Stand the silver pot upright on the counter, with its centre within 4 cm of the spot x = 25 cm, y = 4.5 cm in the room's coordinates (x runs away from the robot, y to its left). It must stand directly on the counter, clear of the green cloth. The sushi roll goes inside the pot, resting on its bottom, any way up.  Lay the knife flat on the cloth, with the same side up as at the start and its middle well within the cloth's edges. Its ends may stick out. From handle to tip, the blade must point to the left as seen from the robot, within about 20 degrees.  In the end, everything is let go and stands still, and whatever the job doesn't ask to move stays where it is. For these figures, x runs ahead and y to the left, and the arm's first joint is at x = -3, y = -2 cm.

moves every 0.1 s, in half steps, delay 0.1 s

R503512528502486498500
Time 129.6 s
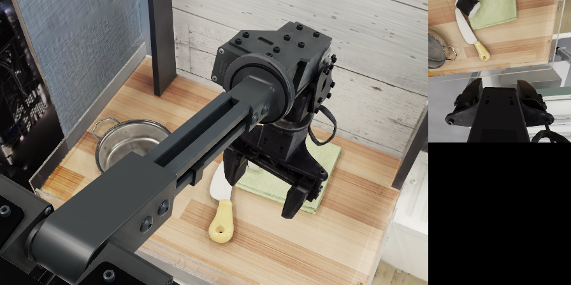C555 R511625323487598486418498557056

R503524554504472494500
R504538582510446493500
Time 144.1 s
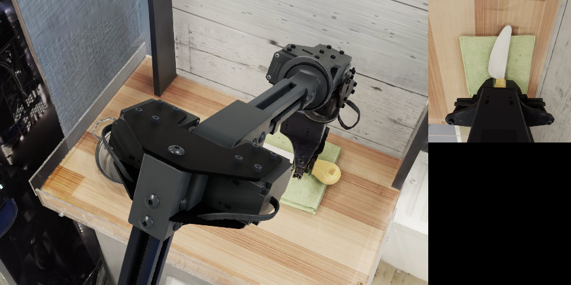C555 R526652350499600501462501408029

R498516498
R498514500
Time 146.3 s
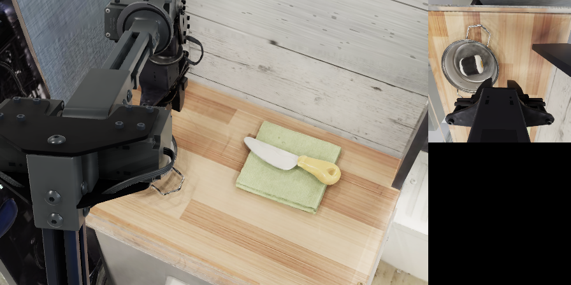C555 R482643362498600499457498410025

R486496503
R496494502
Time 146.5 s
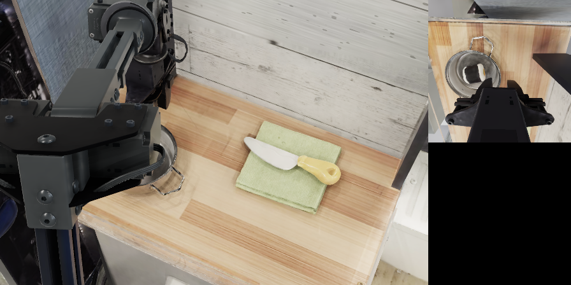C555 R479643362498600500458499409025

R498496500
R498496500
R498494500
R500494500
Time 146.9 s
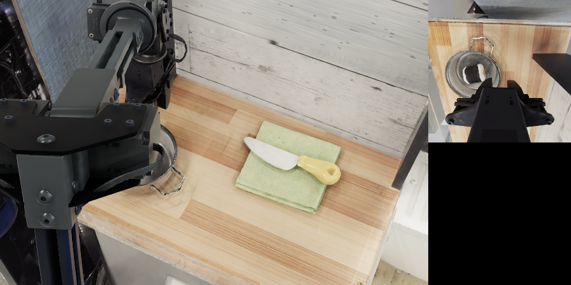C555 R479643362498600500458499409025

R498496500
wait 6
R500530500
R498558498
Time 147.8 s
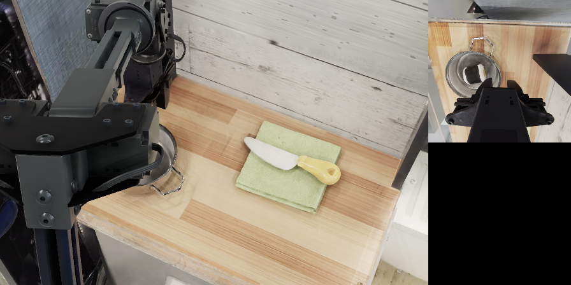C555 R479643363498600501458500409025

R498558494
R499556490
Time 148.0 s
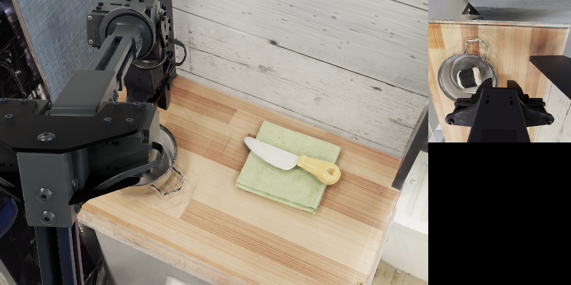C555 R479647363499600503458503409025

R498532494496500500475
R498518496496500500475
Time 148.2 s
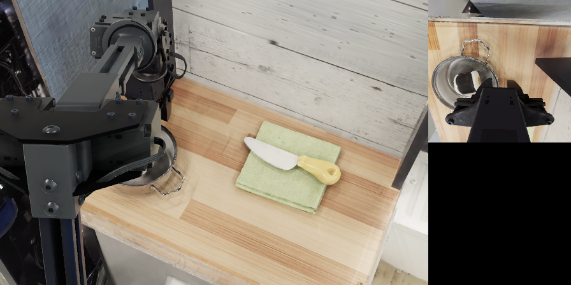C555 R479650363499600502458502409019

R498512496498500502488
R500510498498500500492
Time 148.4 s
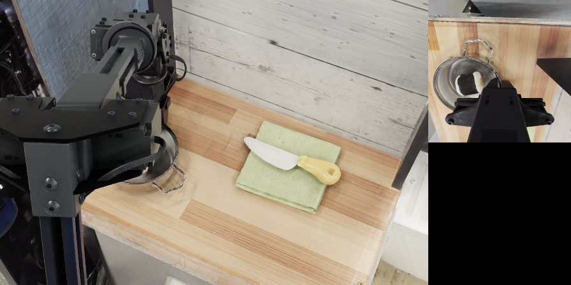C555 R479651363499600502458502409008

R498508498498500500492
R498510496498500502492
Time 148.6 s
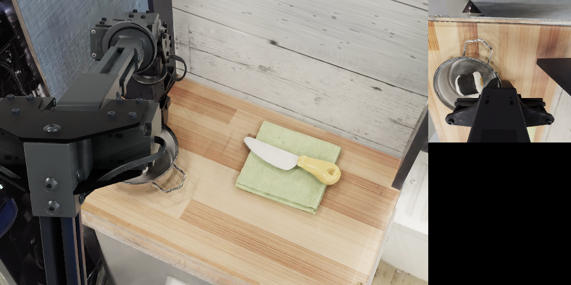C555 R479651363499600502458502409008

R498510498
R500508498
R500508498
R500506498
R500506498
R500506498
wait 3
R502478502
R504456506
R525438483498494500492
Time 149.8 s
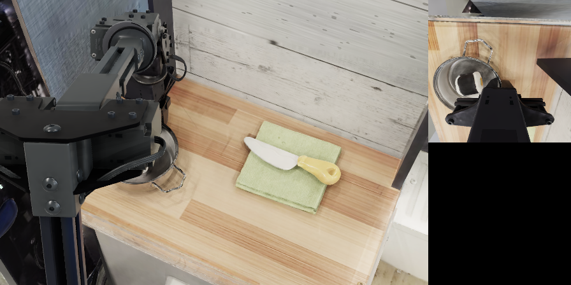C555 R479651362499600501458501409008

R546426462502490500493
R561440443506486500493
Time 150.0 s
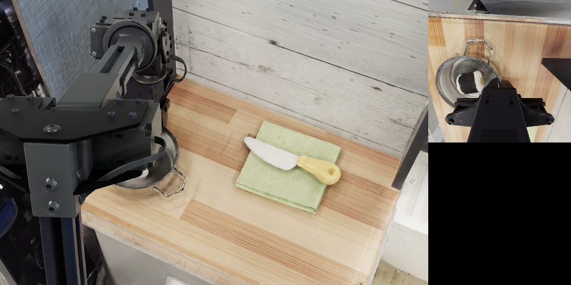C555 R480650360499600497462497408007

R574456430508488498493
R561474445508494498494
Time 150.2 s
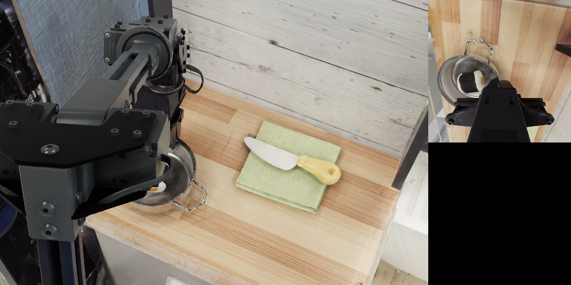C555 R484648355498600495467495406007

R544484466510498499494
R525480489510498499494
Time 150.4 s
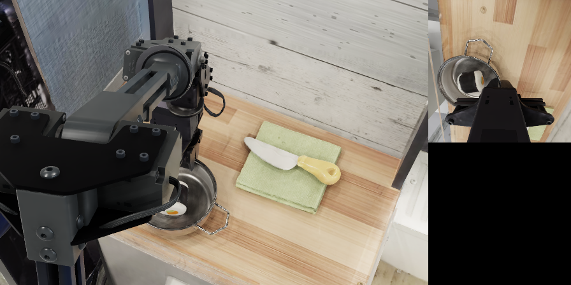C555 R490649347498600495471495404007

R514472501508500498494
R510468507508500498494
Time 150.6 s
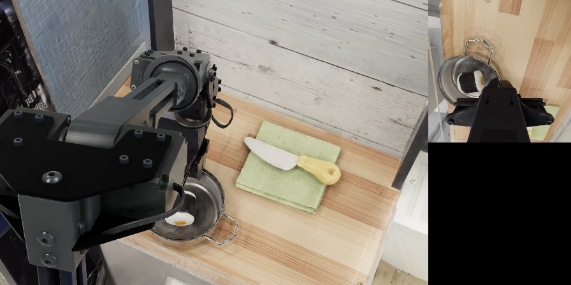C555 R492650345498600495471495404007

R508468506508500498494
R510468507508500498494
R508468508508500498494
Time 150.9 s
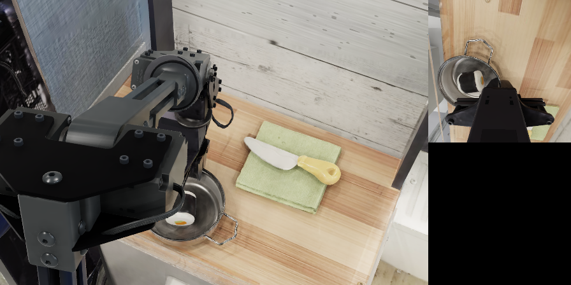C555 R492650345499600496472496404007

R506476506506502498494
R504486502
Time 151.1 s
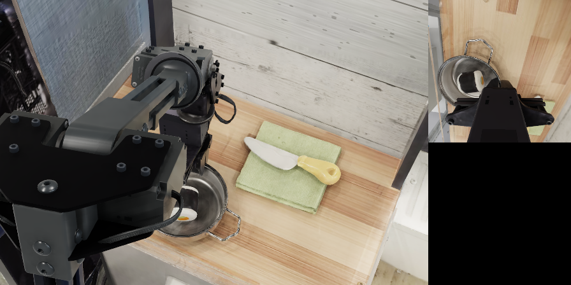C555 R492648346499600498471498404007

R500494500
R502496502
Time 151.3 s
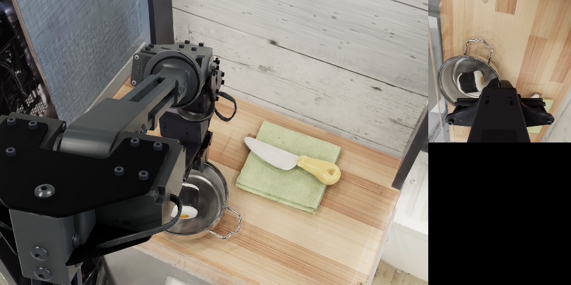C555 R493647346499600499471499404007

hold
hold
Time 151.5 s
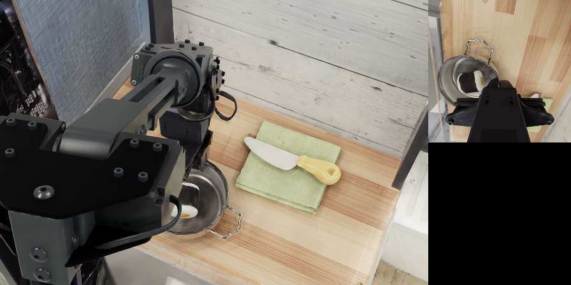C555 R493647346499600499471499404007

R498522496
R496544496
R498544498
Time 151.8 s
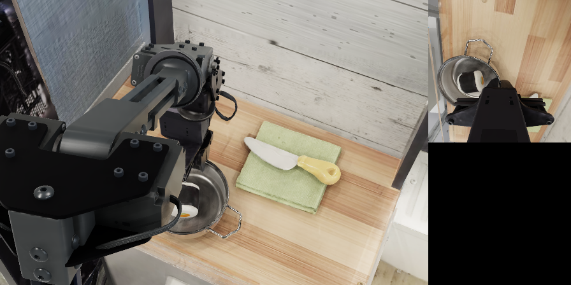C555 R493647346500600501471501404007

R498540496
R496534494
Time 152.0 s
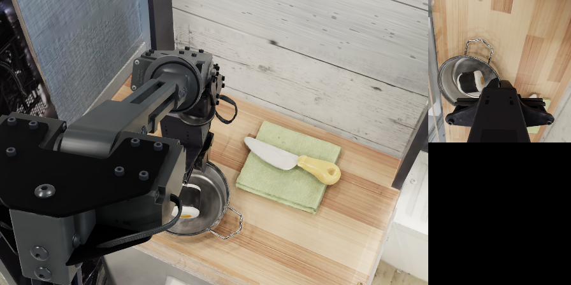C555 R493648347500600503471503404007

R498526496
R498528494
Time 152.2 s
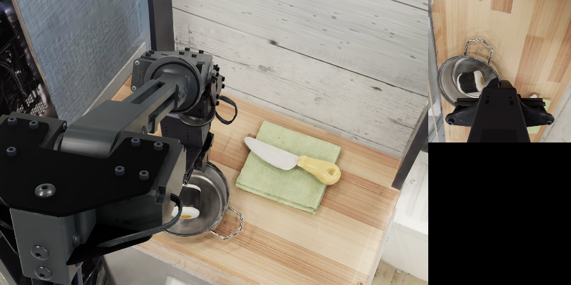C555 R493648347500600503471503404007

R498528492
R498528496
R498528494
R496522496
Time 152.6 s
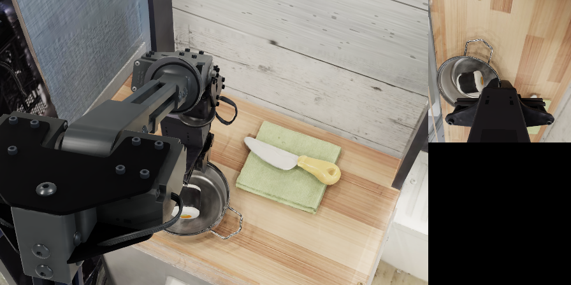C555 R493649347501600503471503404007

R498516494
R496512494
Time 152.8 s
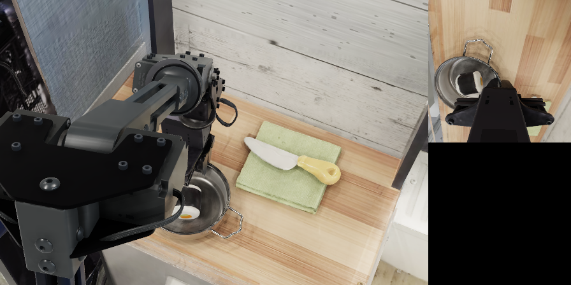C555 R493650347501600503471503404008

R498508496
R498504496
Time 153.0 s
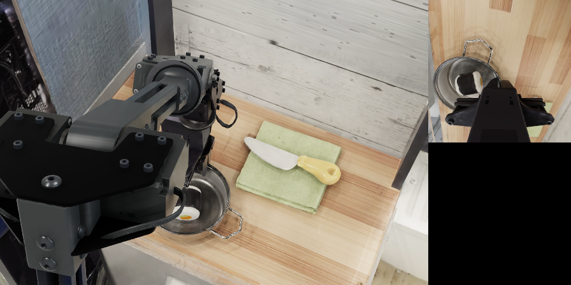C555 R493650347501600503471503404008

R498504496
R498504496
R500504496
R498504498
R498504496
R498504498
R500504496
R500504496
R500504498
R498504496
R500504496498500500519
R498504498500500502518
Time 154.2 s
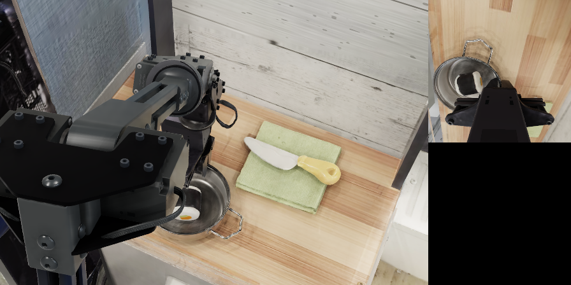C555 R493651347500600503471503404010

R498502496498500502513
R501482510
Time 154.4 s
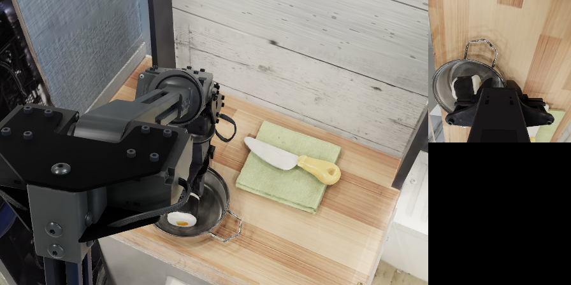C555 R493655345500600498471498404023

R501482510
R502486508
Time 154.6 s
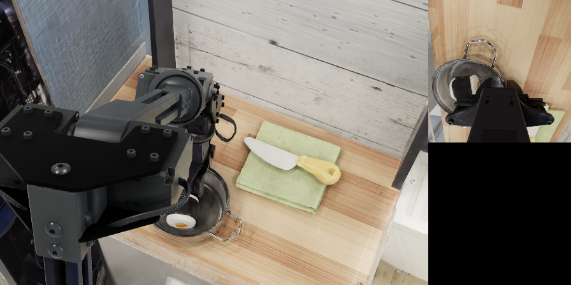C555 R493655345500600498471498404025

R500490504
R502466506
R504442508
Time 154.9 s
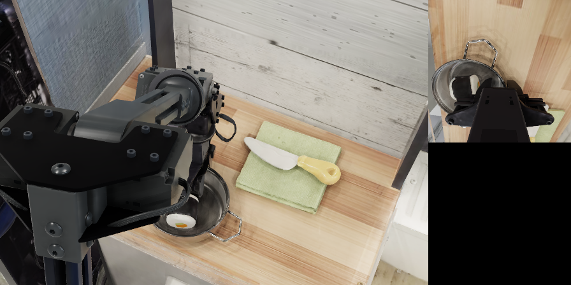C555 R493655345499600498471497404025

R498408502
R496382494506500498500
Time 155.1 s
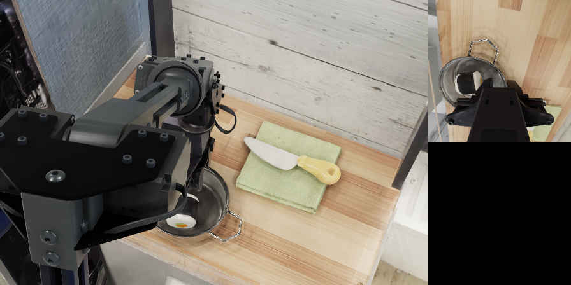C555 R493652345499600496471496404025

R491394484508500498500
R487416475508502498500
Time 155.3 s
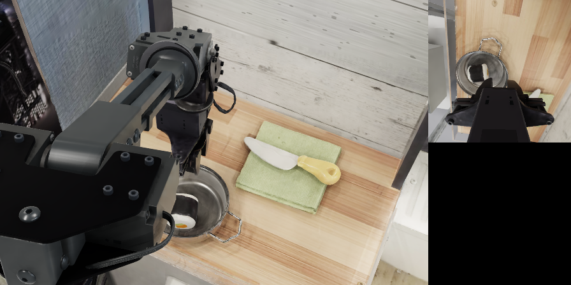C555 R492639344498600497472496404025

R491452482
R496476494
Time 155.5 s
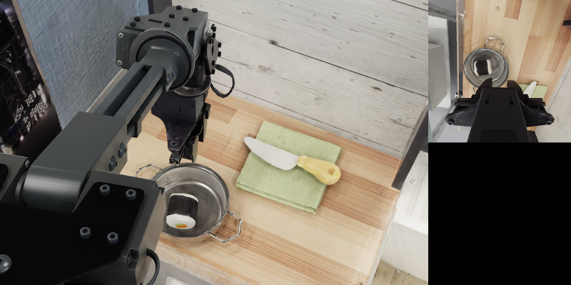C555 R491633343498600499472499404025

R498494496
R498494498
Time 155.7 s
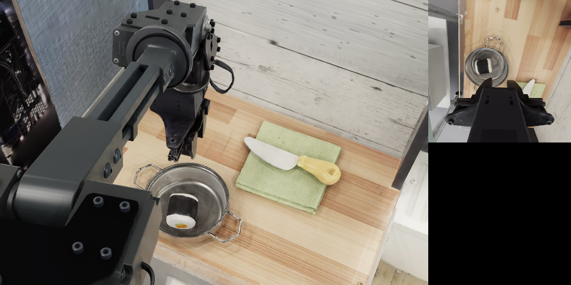C555 R491631342499600501472500404025

R496494496
R496494496
R498494498
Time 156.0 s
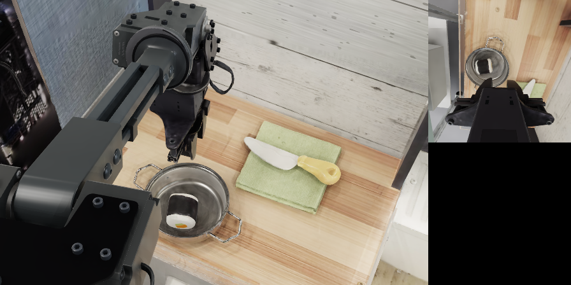C555 R491631342499600501471500404025

hold
hold
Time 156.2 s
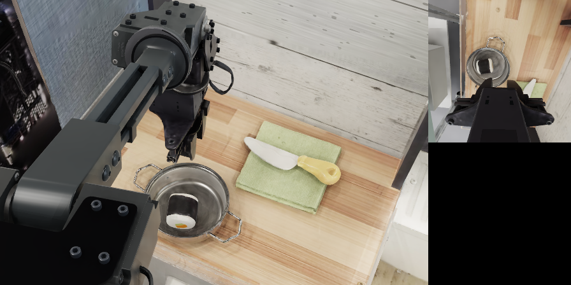C555 R491630342499600501471500404025

hold
hold
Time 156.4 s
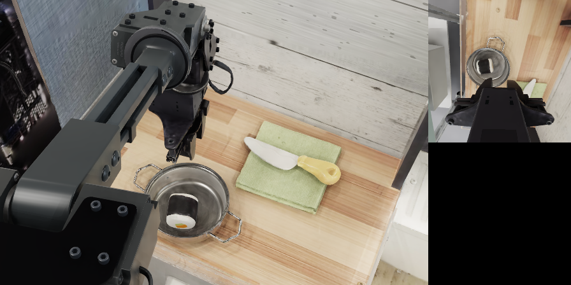C555 R491630342499600501471500404025

hold
hold
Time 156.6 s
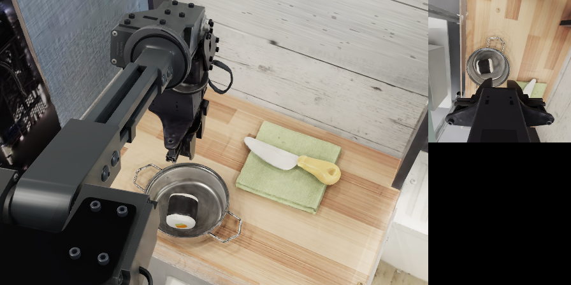C555 R491630342499600501471500404025

hold
hold
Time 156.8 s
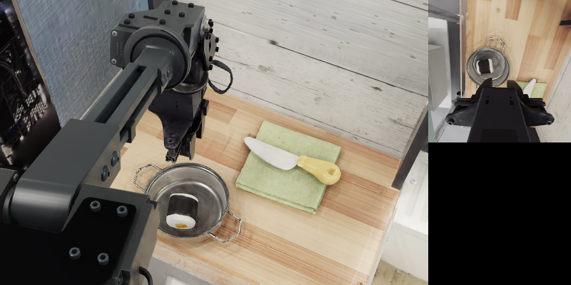C555 R491630342499600501471500404025

hold
hold
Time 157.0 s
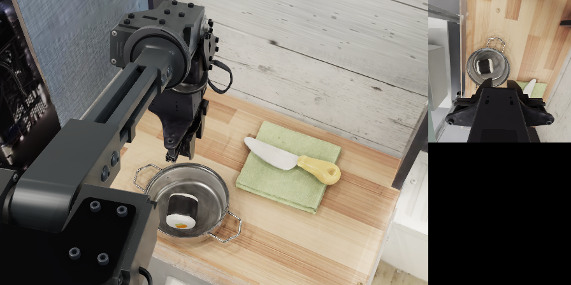C555 R491630342499600501471500404025

hold
hold
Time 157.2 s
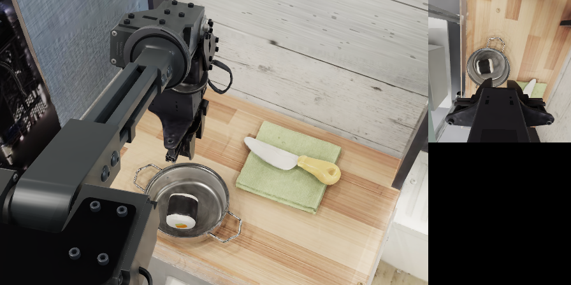C555 R491630342499600501471500404025

hold
hold
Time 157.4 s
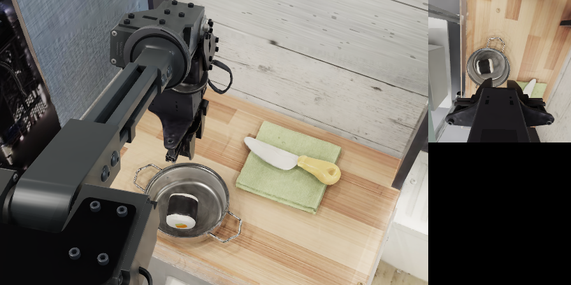C555 R491630342499600501471500404025

done
